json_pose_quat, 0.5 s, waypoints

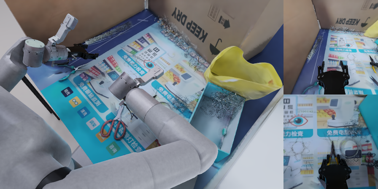R 429 -108 16, 39 -12 -91, -30 -95 0, 37. L 464 204 142, 81 -16 -56, -19 -98 0, 70. Camera 46 -336 806, 44 28 -85, 54 -84 0
{"right": {"position": [0.429, -0.108, 0.016], "rotation": [0.031, 0.967, -0.149, 0.205], "gripper": 0.037}, "left": {"position": [0.464, 0.204, 0.142], "rotation": [0.045, 0.879, -0.084, 0.466], "gripper": 0.070}}

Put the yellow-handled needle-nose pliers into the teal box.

{"right": {"position": [0.428, -0.107, 0.037], "rotation": [0.033, 0.967, -0.147, 0.206], "gripper": 0.000}}
